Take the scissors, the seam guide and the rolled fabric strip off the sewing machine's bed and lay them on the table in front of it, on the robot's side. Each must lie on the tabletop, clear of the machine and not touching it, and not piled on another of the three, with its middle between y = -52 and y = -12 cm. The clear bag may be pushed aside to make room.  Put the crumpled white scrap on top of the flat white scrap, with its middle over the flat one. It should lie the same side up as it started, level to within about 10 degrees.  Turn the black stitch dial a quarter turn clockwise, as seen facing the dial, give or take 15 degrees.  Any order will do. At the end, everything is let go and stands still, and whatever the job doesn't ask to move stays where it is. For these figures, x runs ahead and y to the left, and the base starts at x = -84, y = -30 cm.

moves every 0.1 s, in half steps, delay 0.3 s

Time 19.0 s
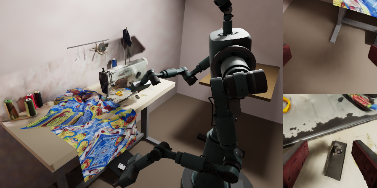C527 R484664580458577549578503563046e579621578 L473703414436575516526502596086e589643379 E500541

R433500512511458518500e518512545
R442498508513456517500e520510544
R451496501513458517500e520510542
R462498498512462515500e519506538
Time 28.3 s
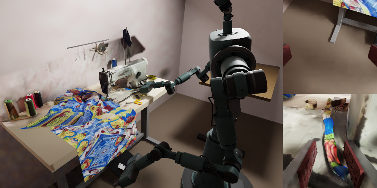C527 R484668604412534534536500593028e613631613 L473703414436575516526502596086e589643379 E500541

R500500500500500500487
R500500500500500500492
R500500500500500500492
R500500500500500500492
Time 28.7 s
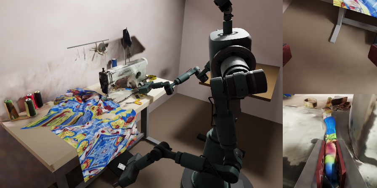C527 R483669604412534533535500594009e612631612 L473703414436575516526502596086e589643379 E500541

R506496498
R513490494
R519488495
R521488494
R521486492
R519484493
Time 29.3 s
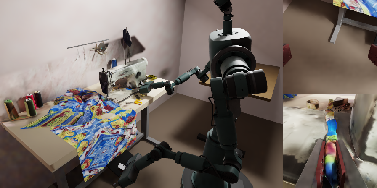C527 R485667603412534533535500594009e613632613 L473703414436575516526502596086e589643379 E500541

R517482493
R517482495
R512490497
R504498499
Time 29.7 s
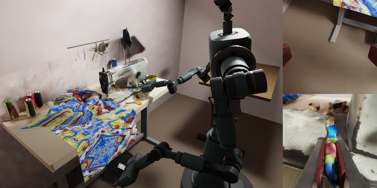C527 R489663601412534533535500594009e616632614 L473703414436575516526502596086e589643379 E500541

hold
hold
hold
R502494491500498500492e504502499
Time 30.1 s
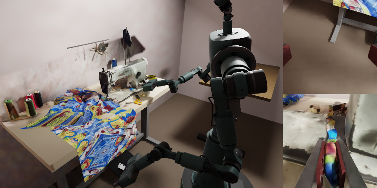C527 R491662601412534533535500594009e618632614 L473703414436575516526502596086e589643379 E500541

R511480464499492502492e517508493
R526458435497486505492e533514485
R538434419498482509492e548520477
R549412420499480513492e558522470
R559392434500482515492e567520465
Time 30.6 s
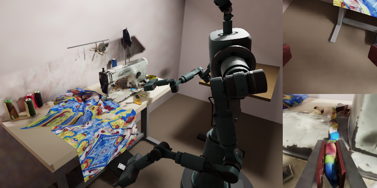C527 R494657594410533528530500595009e622634612 L473703414436575516526502596086e589643379 E500541

R564378460500488516492e569516463
R566374484503494518492e567512463
R566380505505500517492e563508466
R559398519504502515492e556504470
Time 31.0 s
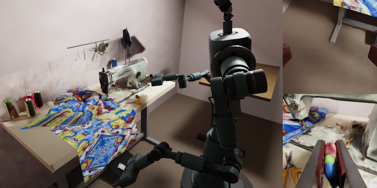C527 R506634579404522516516502599009e635638606 L473703414436575516526502596086e589643379 E500541

R548424524504502514492e546500479
R529456517502504508492e528500488
R512484505e507500494
hold
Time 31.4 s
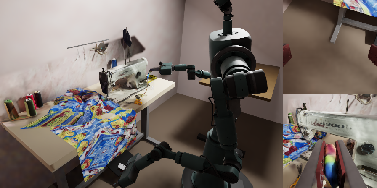C527 R518611582402510516516500599009e645639600 L473703414436575516526502596086e589643379 E500541

hold
hold
hold
hold
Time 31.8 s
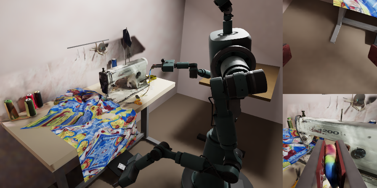C527 R520609583402509518518500598009e648639599 L473703414436575516526502596086e589643379 E500541

R503516510499500496492e509496512
R512560530497500488492e533482537
R529612560496502478492e562464566
R550648590495504468492e579444586
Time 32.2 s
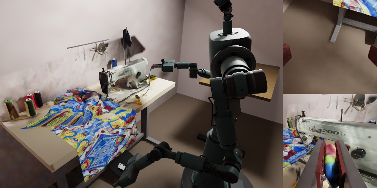C527 R520610583402509517517500598009e651637602 L473703414436575516526502596086e589643379 E500541

R570658614494506464492e585422597
R588650632494510464492e581404600
R595628638495512466492e566396592
R590596627496512470492e550400578
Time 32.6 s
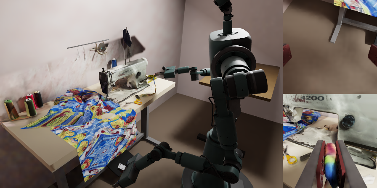C527 R530639601407531519521501598009e663627616 L473703414436575516526502597086e589643379 E500541

R573562600498510478492e530416558
R543534561499506488492e515448533
R517512524e506480513
R504502505
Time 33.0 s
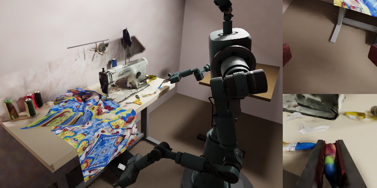C527 R548661628418551526530500595009e674609632 L473703414436575516526502597086e589643379 E500541

hold
hold
hold
R500508500
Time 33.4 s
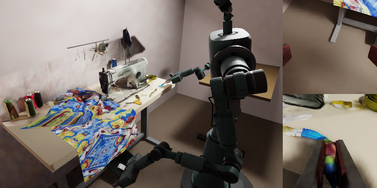C527 R551663631419552526530499595009e676604635 L473703414436575516526502596086e589643379 E500541

R500516500
R500518500
R500516500
R500514500
R500512500
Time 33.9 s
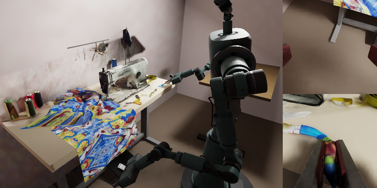C527 R551666631419553526530499595009e676605634 L473703414436575516526502596086e589643379 E500541

R500506500500500500520
R500502500500500500520
R500500500500500500511
hold
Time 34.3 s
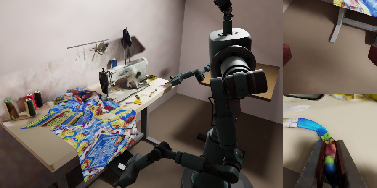C527 R551668631419553526531499595017e676607633 L473703414436575516526502596086e589643379 E500541

hold
hold
R500492500
R500484500
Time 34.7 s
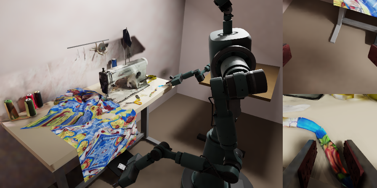C527 R551668631419553526530499595028e676606633 L473703414436575516526502596086e589643379 E500541

R500478500
R500476500
R500478500500500500528
R500478500500500500528
R500488500500500500514
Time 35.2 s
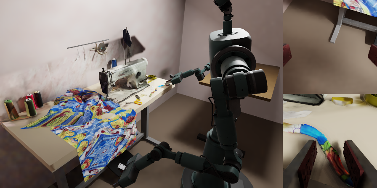C527 R551664631419552526531500595028e676605634 L473703414436575516526502596086e589643379 E500541

hold
hold
hold
R498502501498502501500e498504499
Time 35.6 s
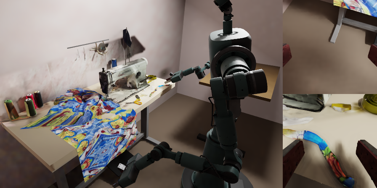C527 R551661631419552526531500595056e676604636 L473703414436575516526502596086e589643379 E500541

R491504505495508504500e492516494
R480508510492516508500e484530488
R469512508490522515500e474546480
R458510505487526520500e463556473
R448506500484528523500e454562467
R438500492481530528500e442566464
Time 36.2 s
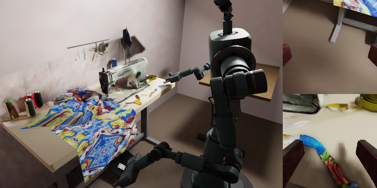C527 R547663633419549532541507591056e672609633 L473703414436575516526502596086e589643379 E500541

R427492485478530533500e431566459
R420482474477526535500e422562457
R416470465478524539500e413556455
R411458456480522541500e406548453
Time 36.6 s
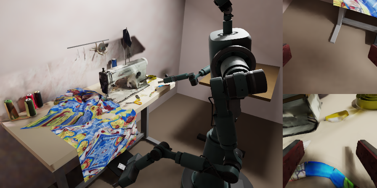C527 R534663632419537545556531577056e660622626 L473703414436575516526502596086e589643379 E500541

R413446449481518543500e404538454
R419438446481514543500e409528456
R427434445484510540500e416520459
R438434449487506537500e426512464
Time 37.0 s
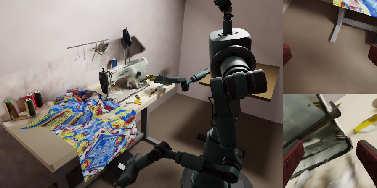C527 R516654624418520554553560560056e642632616 L473703414436575516526502596086e589643379 E500541

R450442456488504530500e438506471
R464456466492502523500e454502477
R480472479495500514500e473502487
R494488491e490500494
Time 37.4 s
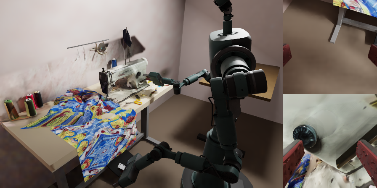C527 R503641613418503557537579549056e627636609 L473703414436575516526502596086e589643379 E500541

R498498499
hold
hold
hold
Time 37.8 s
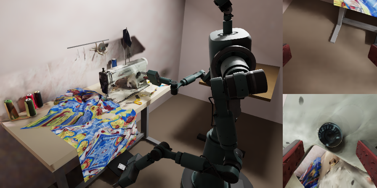C527 R500638610418500557532582547056e622636607 L473703414436575516526502597086e589643379 E500541

R491498505
R483498513
R479498516
R479500516
R481500514
R481498514
R484498511
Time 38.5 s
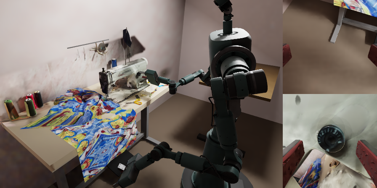C527 R496637613418499557532582548056e619636607 L473703414436575516526502597086e589643379 E500541

R488500508
R493500504500500500470
R498500501500502500470
R500500500500500500484
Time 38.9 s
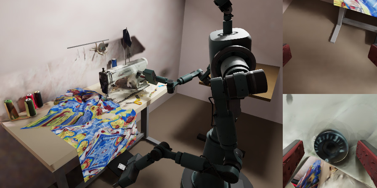C527 R493637615418499557532582548056e617635608 L473703414436575516526502597086e589643379 E500541

R500500500500500500491
R499500498500500500491
R499500498500500500491
R500500500464500526490
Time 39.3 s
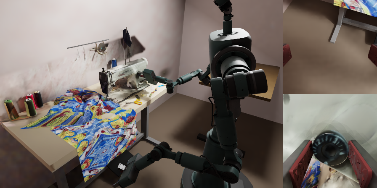C527 R492637615418499557533582548036e617635607 L473703414436575516526502596086e589643379 E500541

R500500500427500551490
R500500500420500555490
R499500498420500555490
R500500500420500555490
R500500500420500555490
R500500500420500555490
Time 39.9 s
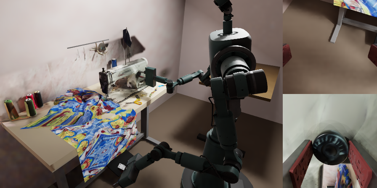C527 R492637615418499557492599490036e619637604 L473703414436575516526502596086e589643379 E500541

R500502500420500557490
R499502498457500531515
R499500498493500504515
R500500500500500500506
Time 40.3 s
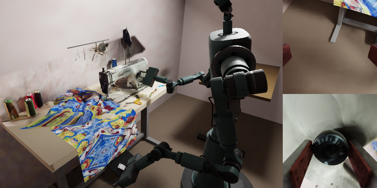C527 R493637616418499557454561435036e620638601 L473703414436575516526502596086e589643379 E500541

hold
hold
hold
R509500493499500498507
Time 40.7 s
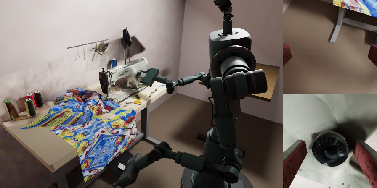C527 R492637616418499557453557433051e621639600 L473703414436575516526502596086e589643379 E500541

R519500486498500499507
R521502486487500491505
R519502486479500483500
R521502484474500480500
R519502485471500479500
R510502491482500488500
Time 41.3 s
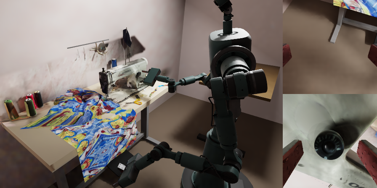C527 R496638613418510557457555428059e623640597 L473703414436575516526502596086e589643379 E500541

R510502491485500490505
R515502488479498483505
R512500491482500486500
R510500491484500488500
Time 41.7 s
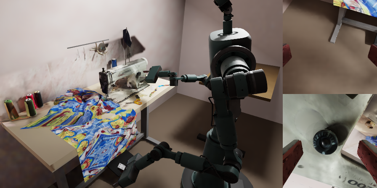C527 R500639611421530554464549421062e623641593 L473703414436575516526502596086e589643379 E500541

R511500489482500486500
R510498491482500486500
R505500495490500492500
R509494494484500488500
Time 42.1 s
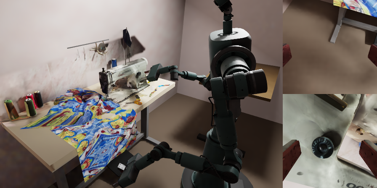C527 R503639608425545548469541414064e620641590 L473703414436575516526502596086e589643379 E500541

R514492490474498480500
R511486489471500479500
R511488489471500477500
R511486489471498479500
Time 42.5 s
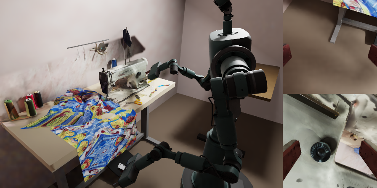C527 R505638607431560541473531409064e612639588 L473703414436575516526502596086e589643379 E500541

R511486489474500480500
R504492493487500489500
R499496498
hold
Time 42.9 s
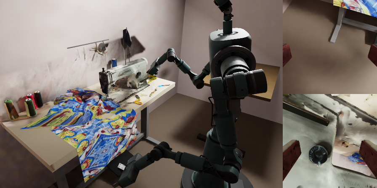C527 R508636605443578526477515404064e601635587 L473703414436575516526502596086e589643379 E500541

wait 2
R495508497499500496500e497498505
R485530490495498489500e486490516
R475558484490498478500e474480532
R478578487485500467500e462470544
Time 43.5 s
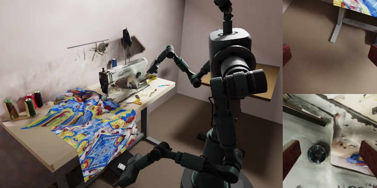C527 R507636604444579524478514403064e596633588 L473703414436575516526502596086e589643379 E500541

R489584499481506462500e456462551
R504582514480514458500e457456553
R517572524480520458500e460454550
R524554529482524464500e467456544
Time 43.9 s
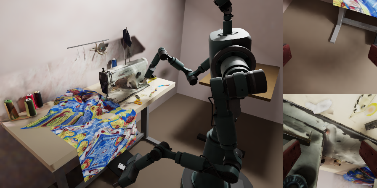C527 R503652601464592514479507402064e590627595 L473703414436575516526502596086e589643379 E500541

R522534527484522473500e477466535
R515516517491514484500e487478520
R506504507496504495500e494492508
hold
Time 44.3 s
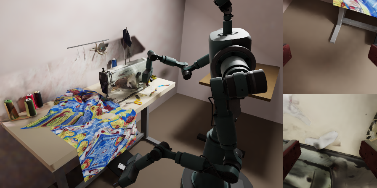C527 R508665606492600503465500406064e583620604 L473703414436575516526502596086e589643379 E500541

hold
hold
hold
R496508501
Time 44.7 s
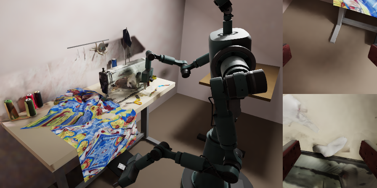C527 R509665607495600502463500407064e582617606 L473703414436575516526502596086e589643379 E500541

R494516502500502500500
R497514503
R496512501
R496514501
R498512501500502500500
R499510502
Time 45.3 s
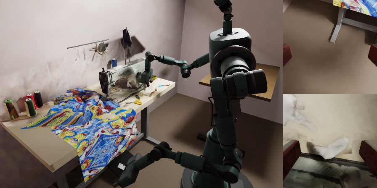C527 R508668608495600502462500408064e582618606 L473703414436575516526502596086e589643379 E500541

R496510501
R496510501
R500506500500492500500
R501500502500484500500
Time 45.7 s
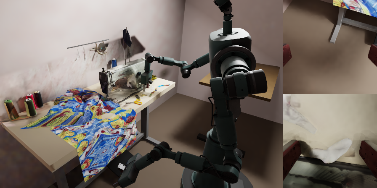C527 R507671608495600502461500408064e582618605 L473703414436575516526502596086e589643379 E500541

R501500502500490500491
R500500500500498500490e499504490
R500500500500500500495e497504490
hold
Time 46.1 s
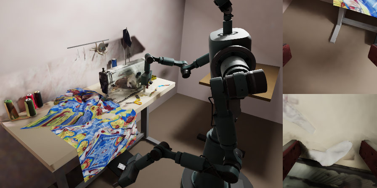C527 R507671608495600502467500405059e582618605 L473703414436575516526502596086e589643379 E500541

hold
hold
R500500500500500500485
R500500500500500500485
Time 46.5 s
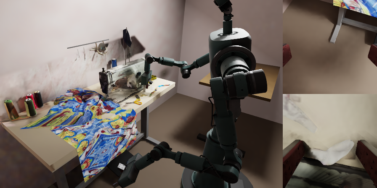C527 R507671608494600502468500405056e582618604 L473703414436575516526502596086e589643379 E500541

R500500500500500500491
R500500500500500500492
R500500500500500500492
R500500500500500500492
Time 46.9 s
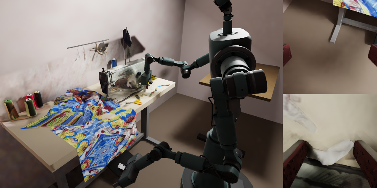C527 R507671608495600502468500405049e582618604 L473703414436575516526502596086e589643379 E500541

R498490501
R500484500
R500478500
R500476500
R500486500
hold
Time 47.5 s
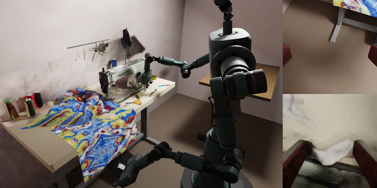C527 R507669608495600502468500405049e581618605 L473703414436575516526502596086e589643379 E500541

hold
hold
R507500504
R517500510
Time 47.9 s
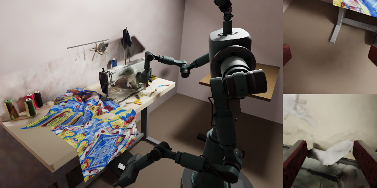C527 R507667608495600502468500405049e581617605 L473703414436575516526502596086e589643379 E500541

R522502513
R520502513
R520500513
R520500513
R520502513
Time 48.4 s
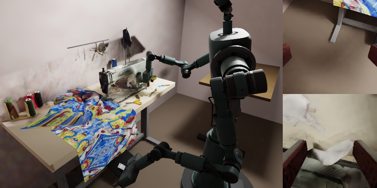C527 R511667610495600502468500405049e584619607 L473703414436575516526502596086e589643379 E500541

R520502513
R520500513
R522500513
R522502513
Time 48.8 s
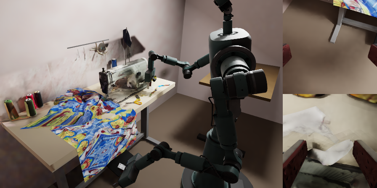C527 R515667613495600502468500405049e588621609 L473703414436575516526502596086e589643379 E500541

R520502513
R520500513
R520500513e514512498
R517506510e514512496
